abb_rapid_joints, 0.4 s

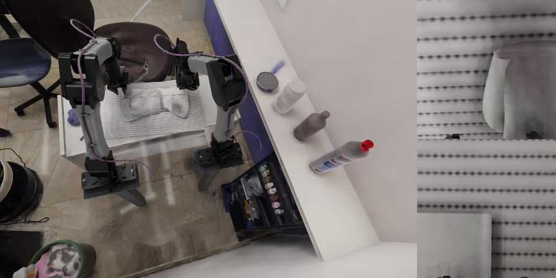R joints 15 102 63 -36 5 18, 356 -153 54, 27 -3 -96, -7 -100 1, 27. L joints -12 126 97 -69 1 -7, 376 149 45, -14 1 -99, -9 -100 0, 27. Camera -253 6 881, 35 -22 -91, -25 -96 13
T_ROB_R: MoveAbsJ [14.6,102.0,63.0,-36.5,5.3,18.1], vmax, fine, tool0;
T_ROB_R: g_MoveTo 27.3;
T_ROB_L: MoveAbsJ [-11.8,125.7,97.1,-69.2,1.0,-6.9], vmax, fine, tool0;
T_ROB_L: g_MoveTo 27.0;

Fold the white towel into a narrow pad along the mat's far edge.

T_ROB_R: MoveAbsJ [19.0,90.9,46.5,-25.1,8.9,22.0], vmax, fine, tool0;
T_ROB_R: g_MoveTo 27.8;
T_ROB_L: MoveAbsJ [-14.3,100.3,59.2,-34.3,-2.3,-9.1], vmax, fine, tool0;
T_ROB_L: g_MoveTo 28.0;
